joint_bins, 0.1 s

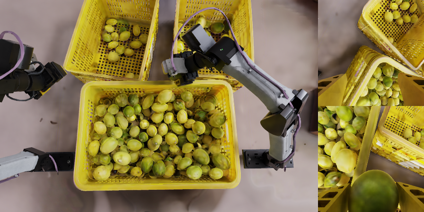R joints 44 128 125 -63 -23 -59, 331 -61 355, 0 54 -84, 95 25 17, 61. L joints -21 80 85 -74 0 -56, 278 361 423, 34 -13 -93, 53 -79 30, 69. Camera 43 10 1070, 22 -1 -98, -1 -100 1

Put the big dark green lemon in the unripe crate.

122 131 131 126 123 127 147 128 128 128 128 128 128 187
